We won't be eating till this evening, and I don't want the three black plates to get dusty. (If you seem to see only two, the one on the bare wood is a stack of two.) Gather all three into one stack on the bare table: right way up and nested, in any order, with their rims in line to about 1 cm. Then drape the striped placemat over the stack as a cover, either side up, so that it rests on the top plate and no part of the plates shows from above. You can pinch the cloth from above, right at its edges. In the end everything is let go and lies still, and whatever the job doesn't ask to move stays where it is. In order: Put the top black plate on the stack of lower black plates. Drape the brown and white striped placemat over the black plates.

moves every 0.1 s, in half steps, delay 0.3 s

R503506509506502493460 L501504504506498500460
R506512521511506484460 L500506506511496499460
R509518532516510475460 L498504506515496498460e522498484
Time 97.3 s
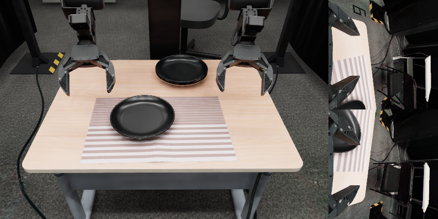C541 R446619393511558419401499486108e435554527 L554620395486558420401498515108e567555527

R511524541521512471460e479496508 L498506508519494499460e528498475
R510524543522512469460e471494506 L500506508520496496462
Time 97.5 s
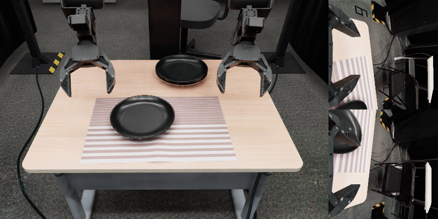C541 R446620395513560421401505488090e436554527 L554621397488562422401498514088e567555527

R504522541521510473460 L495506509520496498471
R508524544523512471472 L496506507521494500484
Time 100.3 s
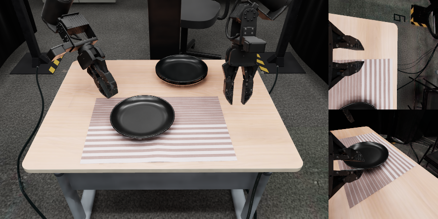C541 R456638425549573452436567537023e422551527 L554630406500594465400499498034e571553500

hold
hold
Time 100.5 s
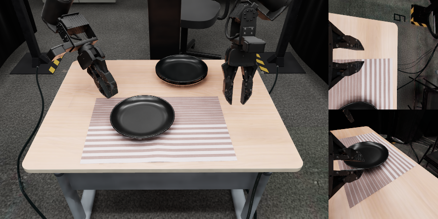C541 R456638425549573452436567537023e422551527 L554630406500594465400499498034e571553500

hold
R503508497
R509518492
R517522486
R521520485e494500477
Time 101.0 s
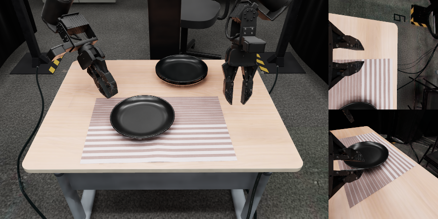C541 R456639425549573452435567537023e422551527 L554630406500594465400499498034e571553500

R519518487e489498480
R513516491
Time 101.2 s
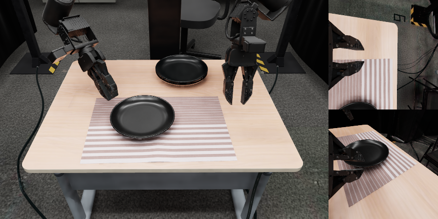C541 R457641425548574452435566537023e422551525 L554630406500594465400499498034e571553500

R513512491
R511510491
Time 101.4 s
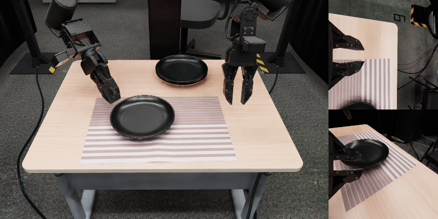C541 R459643424548573452435567537023e422551524 L554630406500594465400499498034e571553500

R513508491
R511508491e492498485
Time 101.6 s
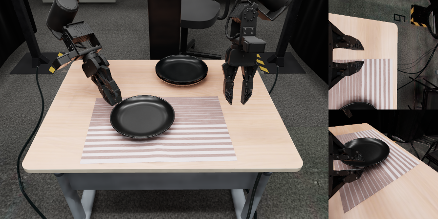C541 R459645423548573453435567537023e422551523 L554630406500594465400499498034e571553500

R511508491e489498486
R506504495
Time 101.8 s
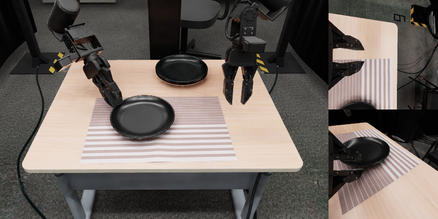C541 R460646423548574453435567537023e422552522 L554630406500594465400499498034e571553500

R504502499
hold
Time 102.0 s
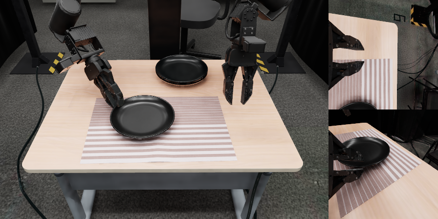C541 R461647422549573452436567537023e422552521 L554630406500594465400499498034e571553500

hold
R504504499500500500477
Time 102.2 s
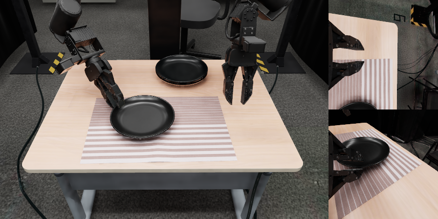C541 R461647422549573452436567537023e421551520 L554630406500594465400499498034e571553500

R504506499500500500477
R505502497500498500485
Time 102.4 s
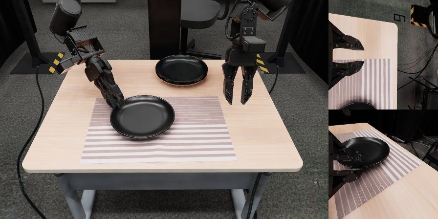C541 R461647422549573452436567537023e421551520 L554630406500594465400499498034e571553500

R501504502502498501494
R501498504501500498494
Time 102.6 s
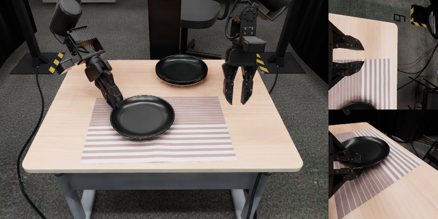C541 R462647421549573452436567537011e421551520 L554630406500594465400499498034e571553500

R501494504499500496494
R503462511492500485494e470488522
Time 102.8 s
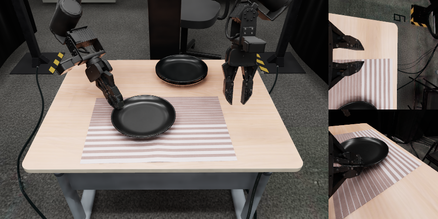C541 R462647421549572452436568536006e421552519 L554630406500594465400499498034e571553500

R504430514488500478494e459482540
R511422539490498484500
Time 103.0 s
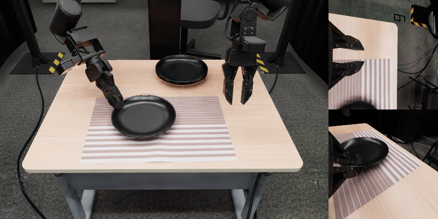C541 R462647421550572452437568536006e420551520 L554630406500594465400499498034e571553500

R528414554491498487500
R523446540494500492500
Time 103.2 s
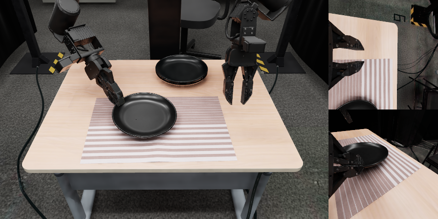C541 R462641423555566449442574534004e417550524 L554630406500594465400499498034e571553500

R507482517
R499494496
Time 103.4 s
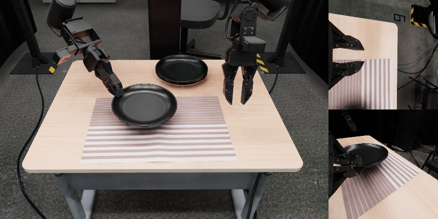C541 R465632427558562447445578531004e415548530 L554630406500594465400499498034e571553500

R502490492
R502490492
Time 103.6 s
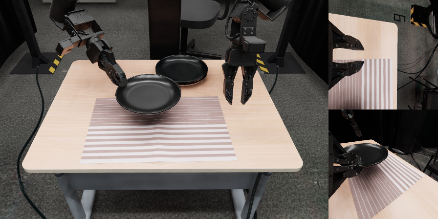C541 R466631431558562447446578531004e415547534 L554630406500594465400499498034e571553500

R502490492
R502494494
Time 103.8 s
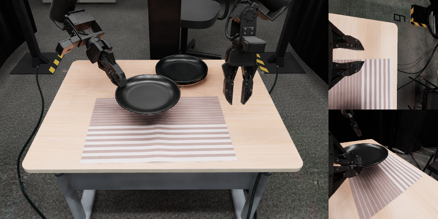C541 R465631431558562447446578531004e415547534 L554630406500594465400499498034e571553500

R501496496
R501496496
